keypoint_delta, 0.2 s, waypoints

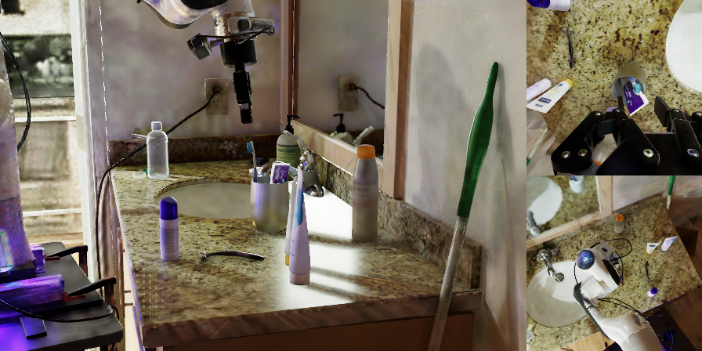R -36 210 1474, 12 97 -21, 3 21 98, 45. Camera 450, 0 22 97, 100 0 0

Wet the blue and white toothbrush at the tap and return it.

R505536497500503508502499495
